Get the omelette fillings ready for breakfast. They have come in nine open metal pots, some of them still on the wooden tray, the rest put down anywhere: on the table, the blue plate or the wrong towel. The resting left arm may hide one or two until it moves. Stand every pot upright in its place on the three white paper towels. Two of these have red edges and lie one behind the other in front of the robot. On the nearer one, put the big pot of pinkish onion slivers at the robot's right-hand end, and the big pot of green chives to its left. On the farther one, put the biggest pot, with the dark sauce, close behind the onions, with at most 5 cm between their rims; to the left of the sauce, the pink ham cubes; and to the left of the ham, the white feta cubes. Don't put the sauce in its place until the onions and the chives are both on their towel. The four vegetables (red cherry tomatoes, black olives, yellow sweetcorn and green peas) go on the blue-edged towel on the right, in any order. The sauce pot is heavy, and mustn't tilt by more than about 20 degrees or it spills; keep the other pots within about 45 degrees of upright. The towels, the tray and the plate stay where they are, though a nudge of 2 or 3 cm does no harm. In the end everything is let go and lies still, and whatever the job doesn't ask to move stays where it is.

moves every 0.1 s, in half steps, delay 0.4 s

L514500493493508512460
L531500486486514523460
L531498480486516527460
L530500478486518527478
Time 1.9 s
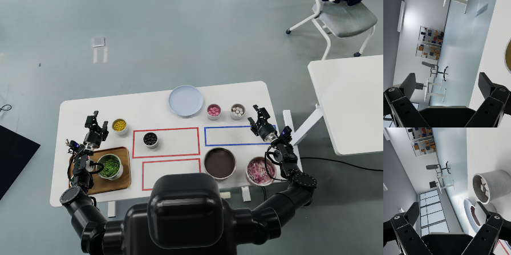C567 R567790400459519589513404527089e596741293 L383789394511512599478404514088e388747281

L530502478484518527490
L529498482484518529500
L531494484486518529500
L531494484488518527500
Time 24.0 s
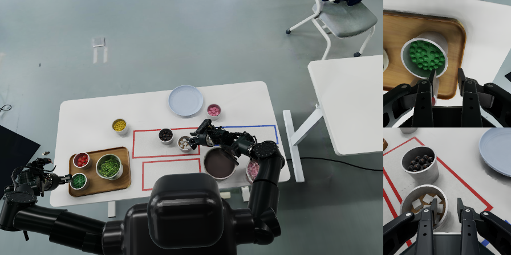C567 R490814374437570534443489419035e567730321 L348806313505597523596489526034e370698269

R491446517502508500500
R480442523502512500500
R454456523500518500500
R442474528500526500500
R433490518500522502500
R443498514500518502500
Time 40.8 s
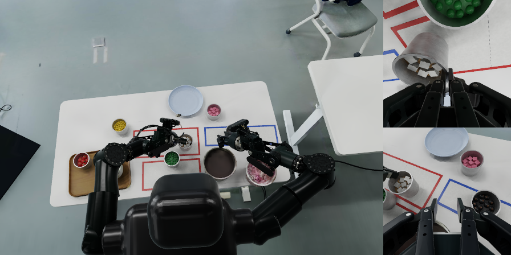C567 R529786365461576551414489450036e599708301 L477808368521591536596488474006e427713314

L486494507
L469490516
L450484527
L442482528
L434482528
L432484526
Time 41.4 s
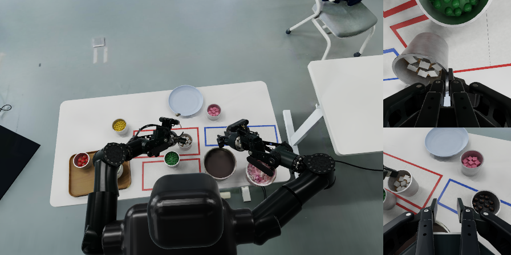C567 R529786365461576551414489450036e599708301 L475807370521591536596488473006e425712314

L430486523
L430488521e458500491
L429492515e457502489
L427498509
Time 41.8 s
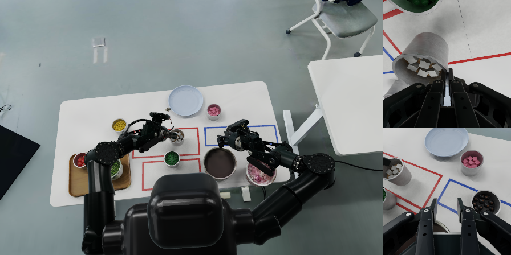C567 R529786365461576551414489450036e599708301 L463804375521591536596488473006e418710313

L426504503
L426506501
L426510495
L426512493
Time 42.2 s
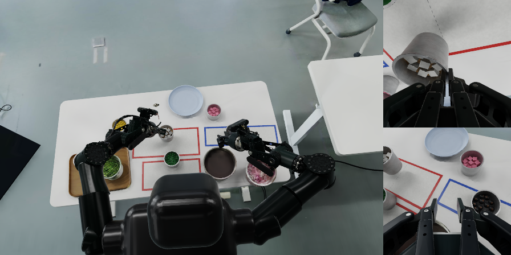C567 R529786365461576551414489450036e599708301 L451801378521591537596488473006e412709312

L427516487
L429518485
L433522482
L441522482
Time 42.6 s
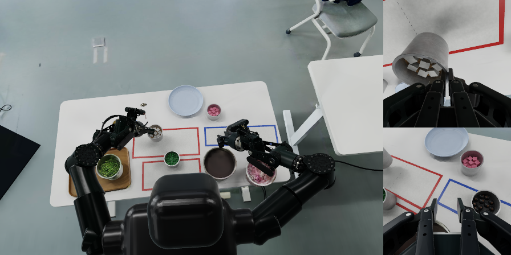C567 R529786365461576551414489450036e599708301 L438802378521591537596488473006e405709309

L459516485
L471520488
L479524491
L479528491
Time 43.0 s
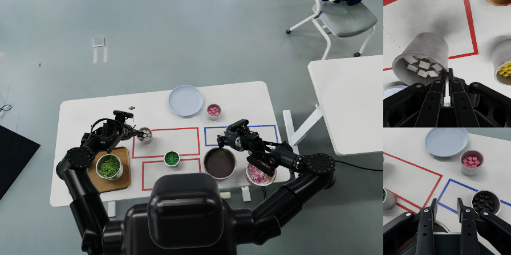C567 R529786365461576551414489450036e599708301 L425805375521591537596488473006e399709307

L486520493
L492518493
L498518496
L498520496
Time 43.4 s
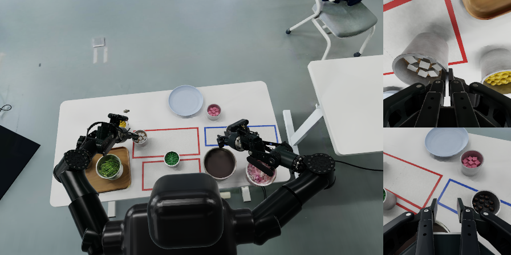C567 R529786365461576551414489450036e599708301 L419809374521591537596488474006e396711305

L500516496
L500516496
L502518498
L502514496500500500530
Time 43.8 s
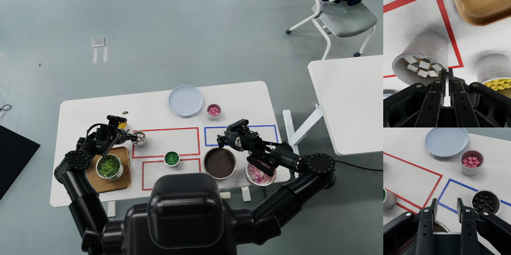C567 R529786365461576551414489450036e599708301 L417812373521591537596488474006e396713305

L502508496500500500530
L500504496498500500523
L498504496498500500506
L500504496
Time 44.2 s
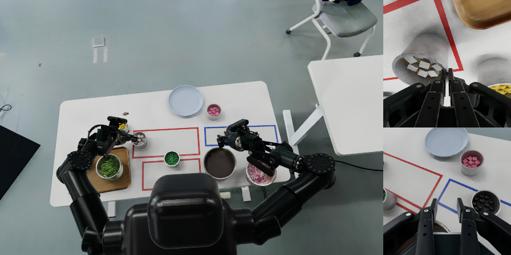C567 R529786365461576551414489450036e599708301 L417814373521591537596488474009e397715305

L500506496
L500504496
hold
hold
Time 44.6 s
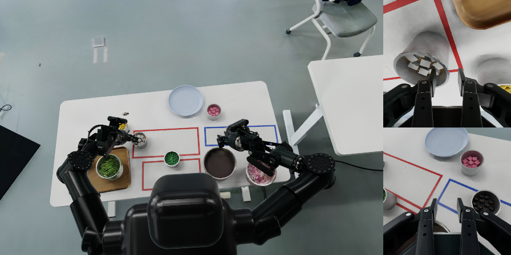C567 R529786365461576551414489450036e599708301 L417814373521591537596488474034e397716305

hold
hold
R484502495 L496480500
R468502492 L494460500
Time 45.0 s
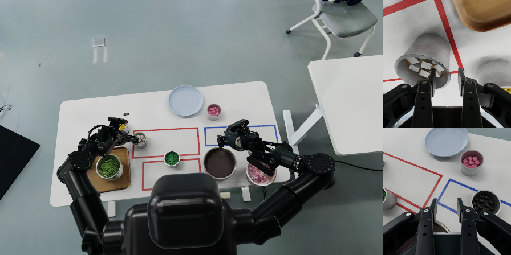C567 R529786365461576551414489450036e599708302 L418815373521591536596488474034e397715305

R451502487498496500500 L480444497504500502500
R445504486 L467442490506502502500
R439506486498494500500 L451454479508502505500
R437506484498494500500 L444466470510504505500
R439508484 L438474462510504505500
R437510484498496500500 L438476464508502503500
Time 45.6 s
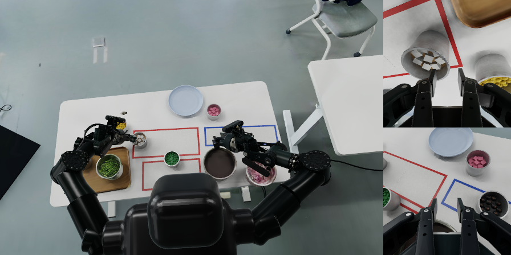C567 R523787364461577551414490450036e596709305 L416808371521591536596489473034e393710303

R437516482496496500500e449502539 L438480462508504503500
R439518484498496500500e445498538 L438482462510504505500
R443518488498494498500 L438484462510504505500
R443520486 L440484462510504503500
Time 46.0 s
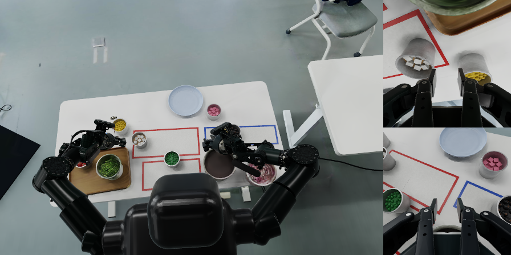C567 R510789360461578548415490448036e588712312 L403802363519589541595494468034e384702294

R445524486498496498500 L438486462510502505500
R443530482e438504528 L437486460510502505500
R445532484498498500500e436498526 L438492462510504503500
R445528486498494500500 L437500460508504505500
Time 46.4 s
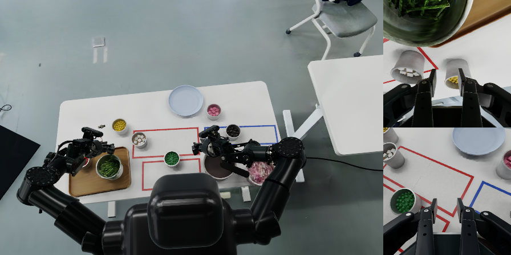C567 R500792358460579546416489446036e579713318 L393799356518587546593499464034e378699286

R449526487 L442514462506502504500
R459526487e447500513 L454518469506502502500
R467524488498498498500e449490513 L464520474504502502500
R480508497 L477514482
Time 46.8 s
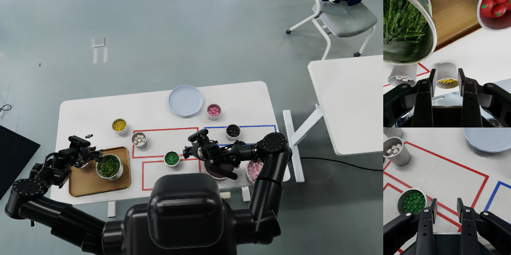C567 R489798355460580545417489445036e568715323 L381797349517584551592505461034e373698277

R482506499 L483512487502500502500
R484510499 L485510489
R484512495e470486504 L481512485
R488510495e470480504 L485510489502500500500
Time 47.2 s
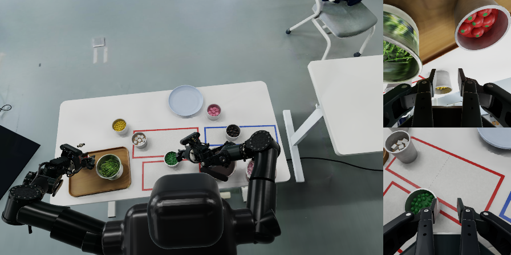C567 R482802353460581543418489444036e559716326 L373801343516583554591508459034e371699273

R488504501 L487510491
R488506499500498500500 L489510489502502502500
R490508497 L489508491
R490508495e478490501 L489508491
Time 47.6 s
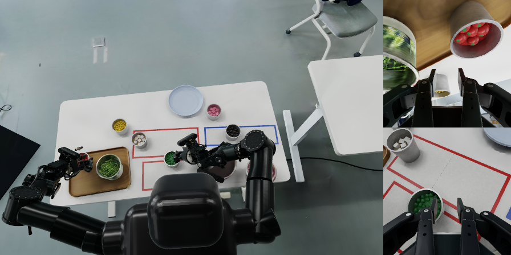C567 R479804352460581542418489444036e554715326 L370802341516582555591510459034e371700272

R494506496e480484503 L492506495
R494498502
hold
hold
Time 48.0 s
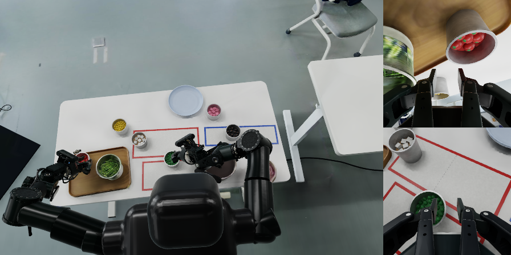C567 R477805352460581542418489443036e551714327 L367804340516582556590511458034e370702272

hold
hold
hold
hold
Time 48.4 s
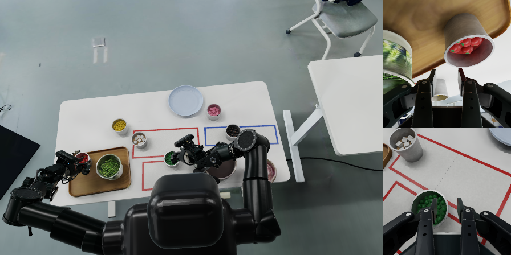C567 R477806352460581542419489443036e548714327 L367805339516582555590511458034e370703273

R500520500 L500518500
R498538498 L498536502
R498544494 L498542500
R494536494 L498538498
R496526496 L498528498
R498520496 L500520498
R500512496498498500464 L500510500500500500465
R500506496498498500464 L500504500500500500465
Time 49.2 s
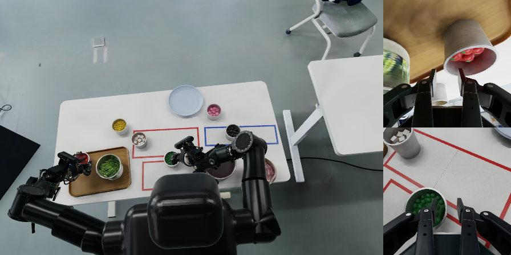C567 R476812352460581543418489443036e547717326 L366811340516581556590511458034e371706276

R500502500500500500478 L500500500500500500478
R502500500500500500494 L500500500500500500494
R502500500500500500494 L500500500500500500493
R502500500500500500494 L500500500500500500493
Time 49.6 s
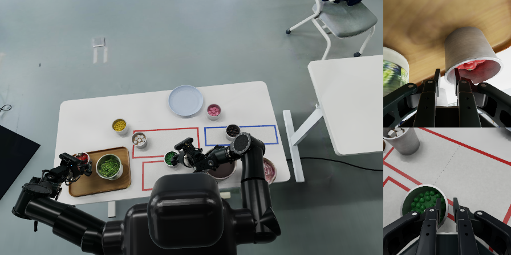C567 R476815351459581542419489443015e546720326 L366814339516582556590511458015e372709277

R500488500 L500486500
R500476500 L500474500
R498460502 L496460504
R498454504 L496454506
R498470504 L496468506
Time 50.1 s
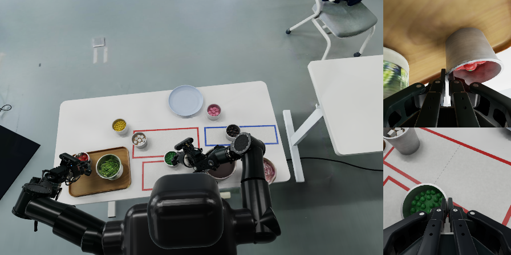C567 R476815351459581541419489443007e547719326 L366814339516582555590511458007e371709277

R500488504e494484502 L496484506
R500496502e492490501 L496496502
R496494502 L496496502
R494496500 L496496502
